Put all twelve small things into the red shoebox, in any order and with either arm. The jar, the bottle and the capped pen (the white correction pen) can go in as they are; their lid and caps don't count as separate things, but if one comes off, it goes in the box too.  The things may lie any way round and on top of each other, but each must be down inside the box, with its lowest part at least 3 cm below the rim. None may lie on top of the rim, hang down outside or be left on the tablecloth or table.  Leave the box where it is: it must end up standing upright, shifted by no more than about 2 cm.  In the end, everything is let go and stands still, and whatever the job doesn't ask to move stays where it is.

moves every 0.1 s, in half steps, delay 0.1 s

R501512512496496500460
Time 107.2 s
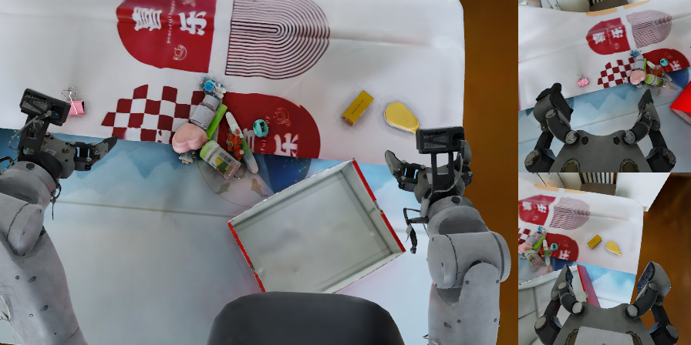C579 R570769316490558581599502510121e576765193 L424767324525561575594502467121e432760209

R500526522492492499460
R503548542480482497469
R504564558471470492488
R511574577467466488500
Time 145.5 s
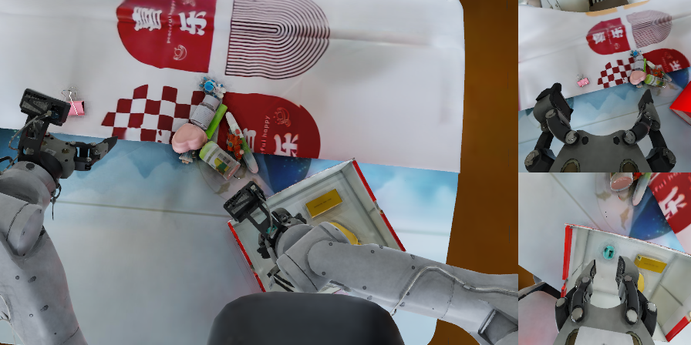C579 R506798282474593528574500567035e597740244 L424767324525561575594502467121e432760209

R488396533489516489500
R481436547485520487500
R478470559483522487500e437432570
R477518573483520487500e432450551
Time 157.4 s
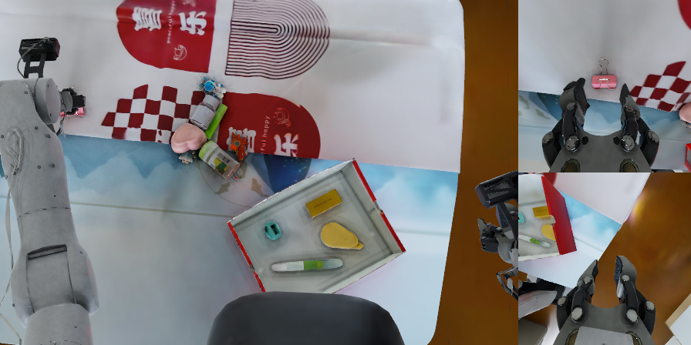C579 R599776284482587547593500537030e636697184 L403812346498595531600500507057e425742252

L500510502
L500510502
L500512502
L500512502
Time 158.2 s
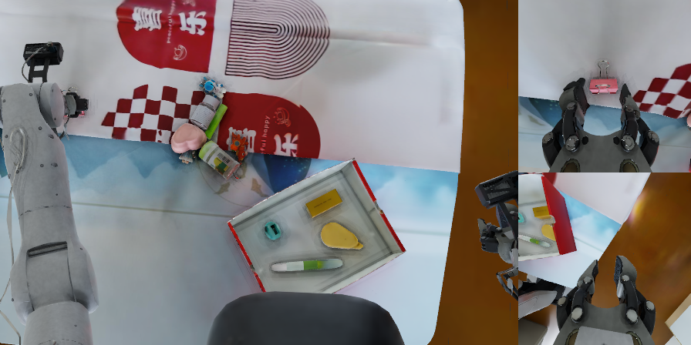C579 R599776284482587547593500537030e636697184 L403818346498595531600500507057e425741253

L500510502
L500510502
L500510502
L500510502
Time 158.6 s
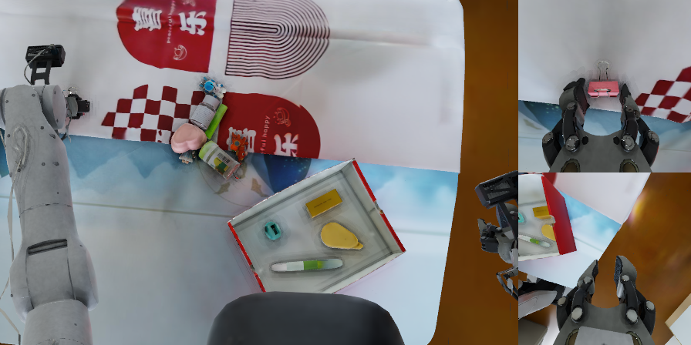C579 R599776284482587547593500537030e636697184 L403821346498595531600500507057e425740254

L500512502
L500516500
L500500500500500500500
L500500500
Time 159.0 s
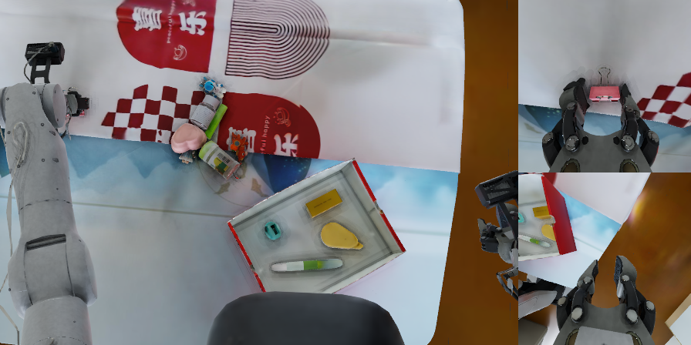C579 R599776284482587547593500537030e636697184 L402821348498594533600500507057e425738256

L500506500
hold
L502502498
L502502496
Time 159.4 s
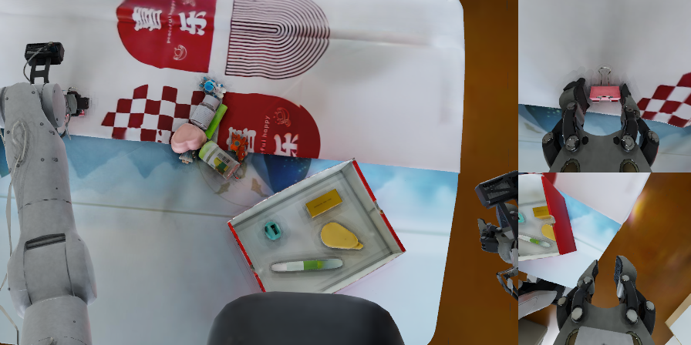C579 R599776284482587547593500537030e636697184 L402821348498595533600500508057e425738256

L502498496
L502496496496502500500
L502496500498502500460
L500496502500502500460
L500498502500502500460
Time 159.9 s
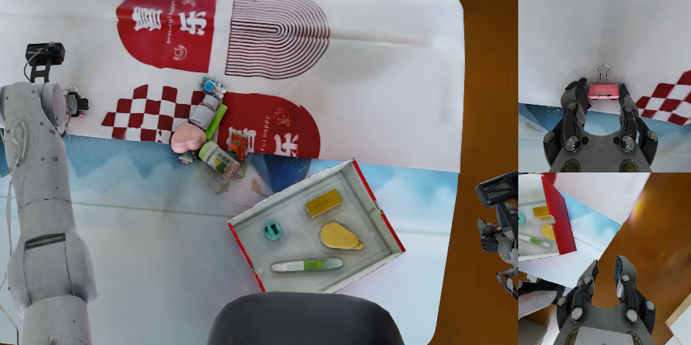C579 R599776284482587547593500537030e636697184 L402821348498595531600500507052e425738256

L500498500500500500460
L500496502500500500460
L500478502
L500460502
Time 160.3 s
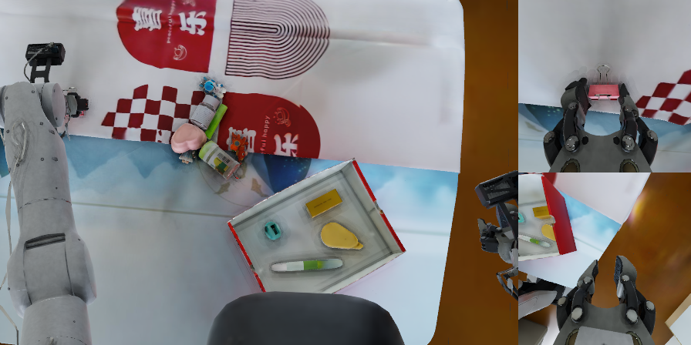C579 R599776284482587547593500537030e636697184 L402820347498595530600500506052e425738256

L500436504
L502424502
L500434506
L500452504
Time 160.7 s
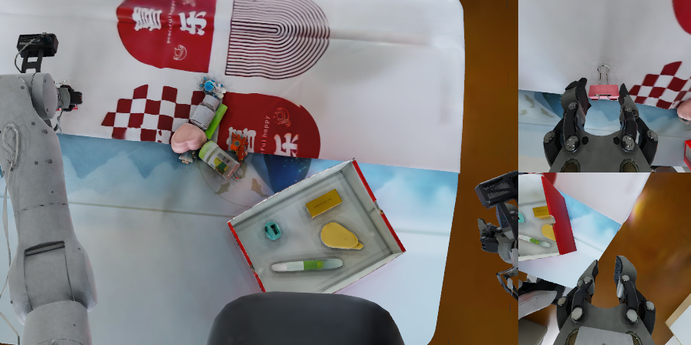C579 R599776284482587547593500537030e636697184 L402808348498595530600500506051e425740253

L500476500
L500492502
hold
hold
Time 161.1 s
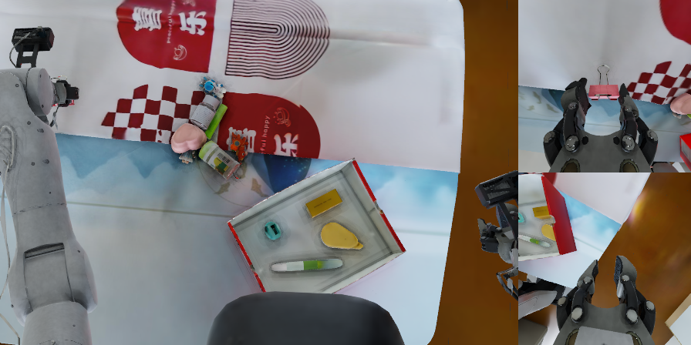C579 R599776284482587547593500537030e636697184 L402803348498595531600500506051e425741253

L504480498
L506462498500502500490
L531438490502518500490
L556424476502530500490
L587438460502536500490
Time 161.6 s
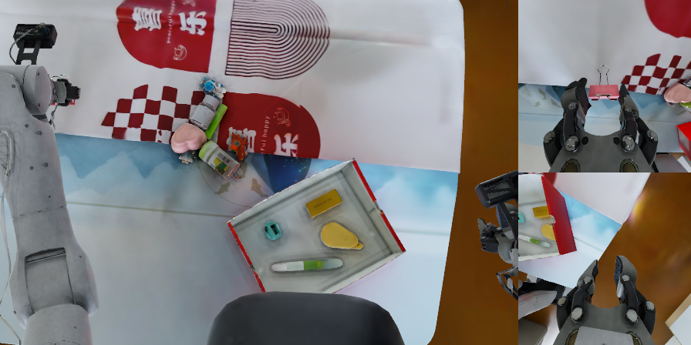C579 R599776284482587547593500537030e636697184 L406795345501595530600500498051e423742251

L610456450502540500490
L615486428497544508490e408486447
L621498430498538506490
L621500434500536504490
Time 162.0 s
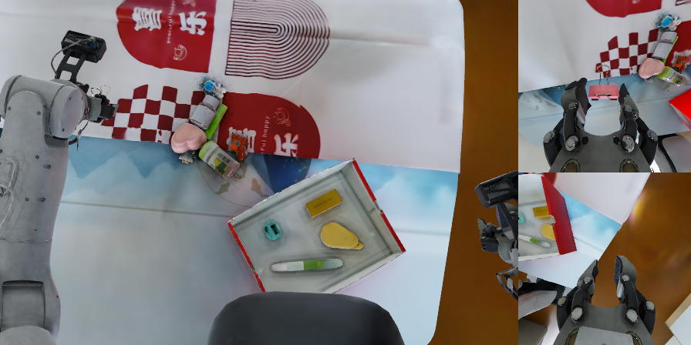C579 R599776284482587547593500537030e636697184 L429786336510595530596499472051e410742241

L625500437500538500490e483496487
L623502437500538500490e488494495
L621500438500538502490
L627498439500540500490
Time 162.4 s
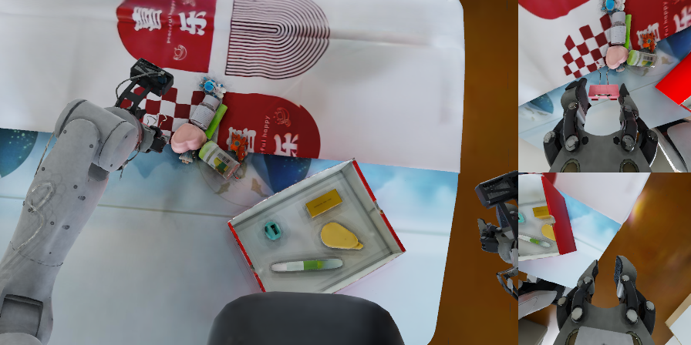C579 R599776284482587547593500537030e636697184 L454786323516595526586499449051e408742239

L629498439500540500490
L627498439500538500490e518494527
L627498439500538500490
L627496441502538500490
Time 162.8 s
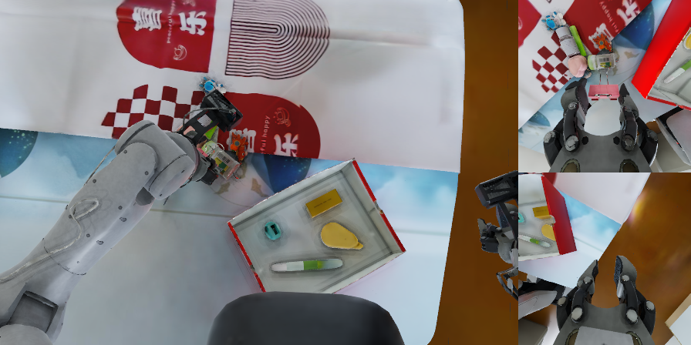C579 R599776284482587547593500537030e636697184 L479787310523595520569499428051e412742242

L629496439502540500490
L627496439502540500490
L625496441500538500490
L623500441500536500490e567488545
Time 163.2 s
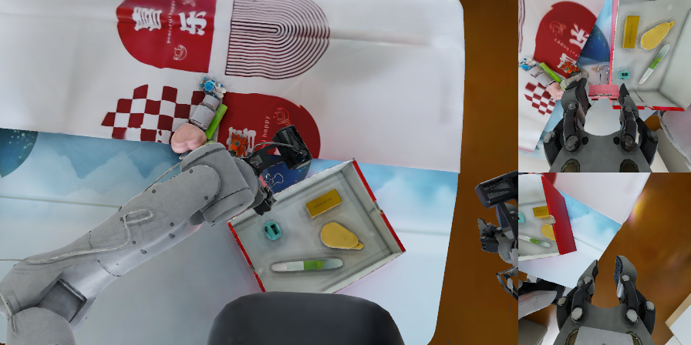C579 R599776284482587547593500537030e636697184 L505786298528595514547499412051e422743249

L625502441502536500490
L623516441502538500490
L623526441500540500490
L604552449500542500490e574478527
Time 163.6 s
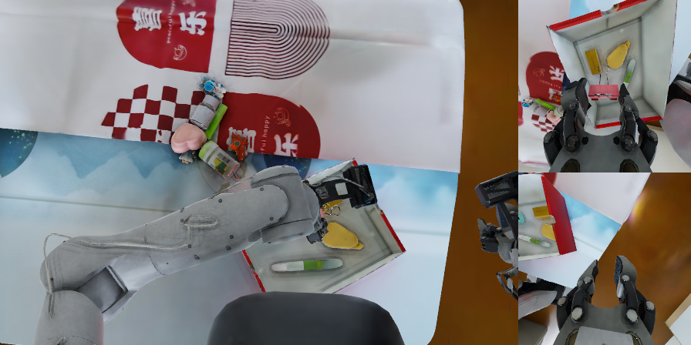C579 R599776284482587547593500537030e636697184 L530789285531595506522499402051e438742255

L589570458500542500490e564476525
L544582479502526504490
L521578489502512502490
L504566496
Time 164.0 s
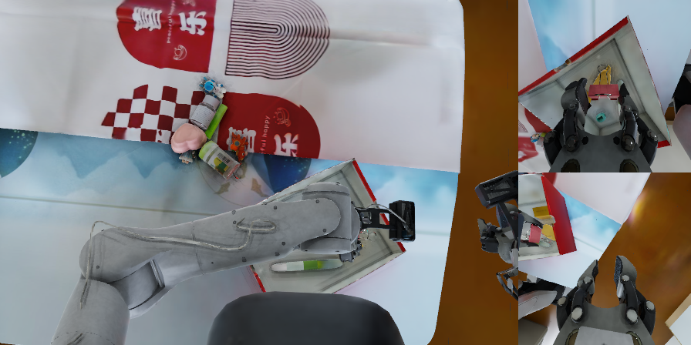C579 R599776284482587547593500537030e636697184 L546802278532595499498500400051e450740258

L500552496
L500536498
L498528498
L500514498500502500514
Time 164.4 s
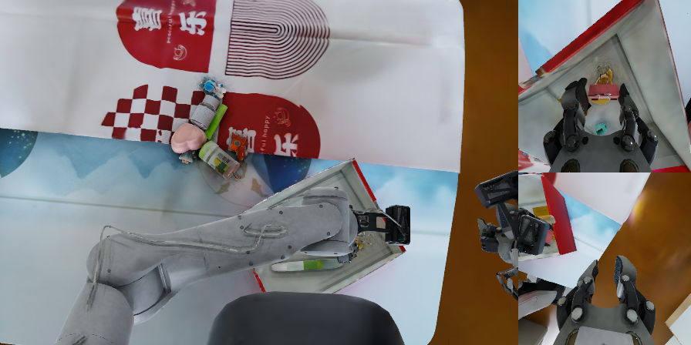C579 R599776284482587547593500537030e636697184 L546812278532595499497500400051e451741256

L500506498500500500513
L502500500500500500510
hold
hold
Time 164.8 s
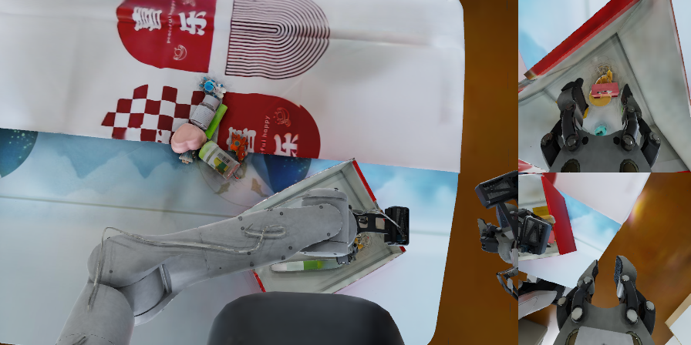C579 R599776284482587547593500537030e636697184 L546813278531595499497500400062e452741256

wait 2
L500482500
L500462500
L498434506498482500477
L489418511494466502477
